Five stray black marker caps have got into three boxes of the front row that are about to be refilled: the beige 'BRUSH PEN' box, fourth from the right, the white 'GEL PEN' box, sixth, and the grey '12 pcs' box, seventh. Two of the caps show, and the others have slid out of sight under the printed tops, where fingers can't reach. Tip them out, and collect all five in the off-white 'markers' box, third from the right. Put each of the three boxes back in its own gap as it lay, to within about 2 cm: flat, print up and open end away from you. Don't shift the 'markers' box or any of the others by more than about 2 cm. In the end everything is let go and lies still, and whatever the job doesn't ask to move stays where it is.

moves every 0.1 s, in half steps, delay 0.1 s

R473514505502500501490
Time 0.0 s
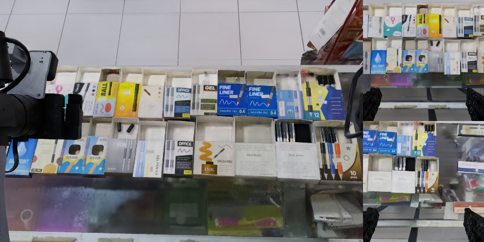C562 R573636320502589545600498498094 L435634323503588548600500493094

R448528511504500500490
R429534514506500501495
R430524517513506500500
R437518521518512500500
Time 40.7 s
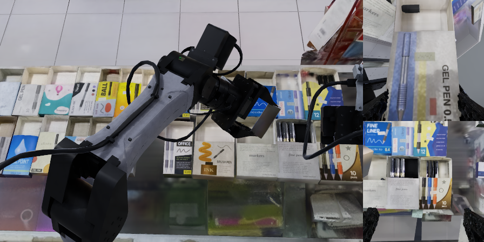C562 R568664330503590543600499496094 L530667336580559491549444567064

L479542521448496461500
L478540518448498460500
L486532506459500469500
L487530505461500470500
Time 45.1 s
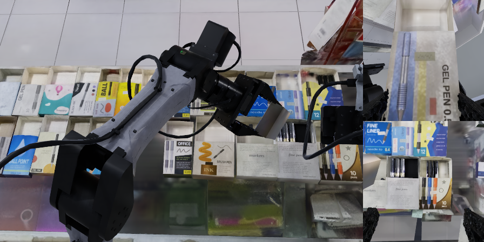C562 R568664330503590543600499496094 L533665332581556482551449569064

L477478478552508539500
L461484484552508539500
L446496487555508538500
L434510486552510539500
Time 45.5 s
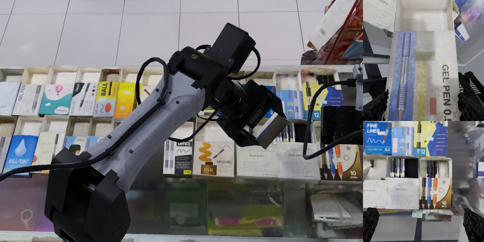C562 R568664330503590543600499496094 L531662327569572490564446555064

L423526485551510542500
L418530489552510540500
L414530494552510539500
L413526500553512537500
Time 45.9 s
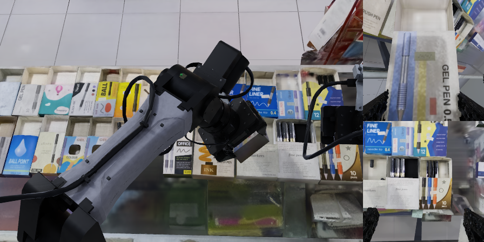C562 R568664330503590543600499496094 L519667321554584500577451541064

L441508516547510527500
L444506524549510523500
L439510526550510524500
L441512520545508522500
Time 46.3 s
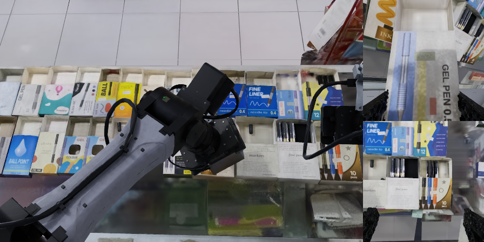C562 R568664330503590543600499496094 L508672318542590510586457529064

L439506526547508523500
L436506531549508523500
L440506531545506522500
L432508534547506523500
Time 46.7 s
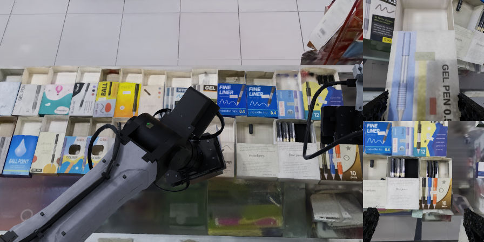C562 R568664330503590543600499496094 L497677314533593519592464518064

L430510539550506524500
L436508540547504523500
L435508542550506524500
L434510546552506525500
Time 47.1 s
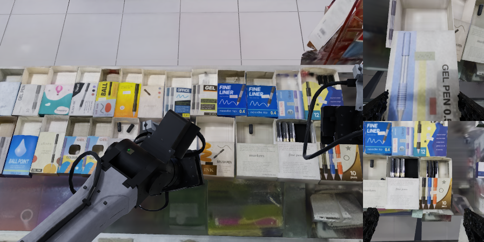C562 R568664330503590543600499496094 L487683313524592530596472508064

L440508542549504523500
L438506546550506524500
L437506552554506526500
L448498548549504522500
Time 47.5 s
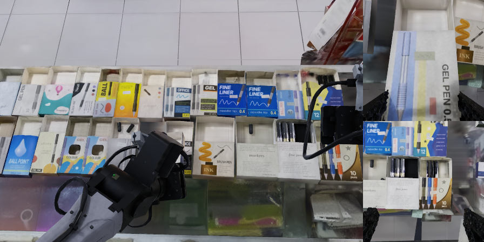C562 R568664330503590543600499496094 L476690313516590541598483500064

L456492550548504521500
L465486554549504519500
L468486549545502517500
L473482547539500516500
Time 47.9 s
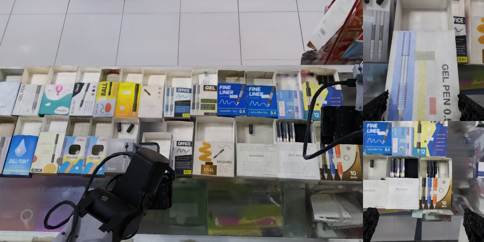C562 R568664330503590543600499496094 L469695313510585552599493492064

L485480546535496510500
L492486545530494506500
L494490539525492503500
L495490538523492502500
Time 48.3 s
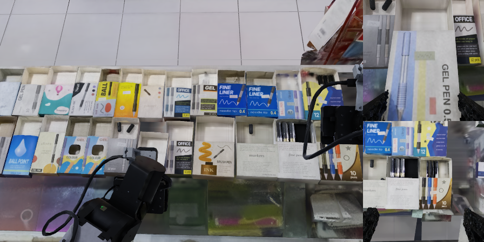C562 R568664330503590543600499496094 L467698314508582557599498489064

L497490539521492501500
L497494534519492502500
L495490533517492502500
L495490533519492502500
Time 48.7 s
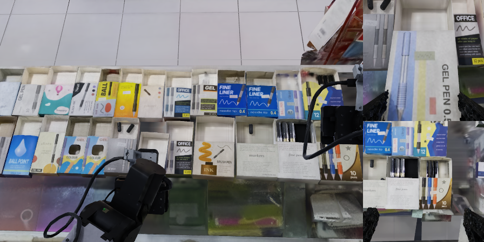C562 R568664330503590543600499496094 L467700315508581558599498489064

L495492533519492502500
L494496530517492502500
L494490530517492502500
L496482531517492502500
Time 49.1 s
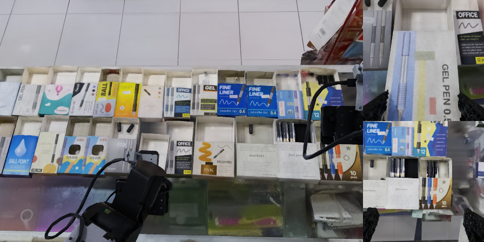C562 R568664330503590543600499496094 L467702315508581558599498489064

L496478531517492502500
L494480530517492502500
L494480530517492502500
L495480529517492502500
